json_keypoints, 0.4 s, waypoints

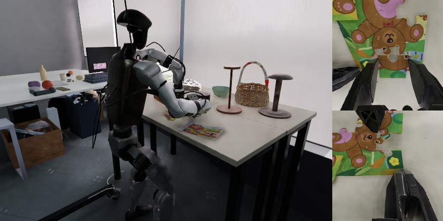R 306 -52 11, 19 82 -54, 98 -20 4, 0. L 290 25 41, 0 -1 -100, 29 96 -1, 39. Camera -397 -835 400, 54 77 -33, 82 -58 0
{"right": {"points": [283.2, -151.0, 75.1, 296.3, -50.4, 10.3, 315.9, -54.3, 11.2]}, "left": {"points": [289.1, 26.4, 160.8, 298.1, 53.7, 40.6, 281.2, -2.9, 41.0]}}

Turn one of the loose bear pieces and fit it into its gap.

{"right": {"points": [283.7, -150.7, 75.8, 296.3, -50.2, 10.8, 315.9, -54.0, 11.7]}, "left": {"points": [288.0, 21.2, 145.8, 291.8, 45.9, 25.2, 282.3, -8.8, 26.4]}}
